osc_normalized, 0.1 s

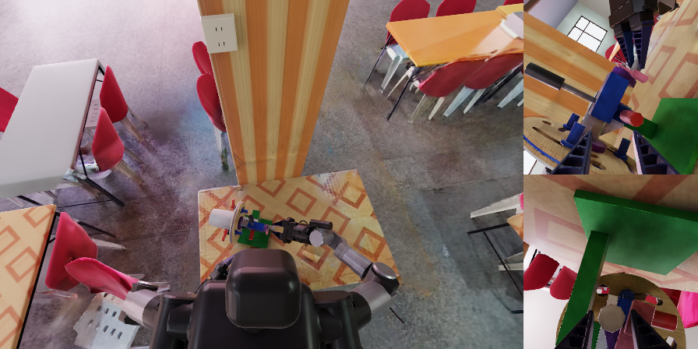R 375 -69 125, 33 69 -65, -94 21 -26, 31. L 227 99 162, 71 -70 6, -33 -41 -85, 35. Camera 37 -32 1314, 48 2 -88, 0 -100 -2

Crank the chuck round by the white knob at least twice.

[0.001, 0.004, 0.000, 0.000, 0.000, 0.000, 0.43, 0.000, 0.000, 0.000, 0.000, 0.000, 0.000, 0.30]
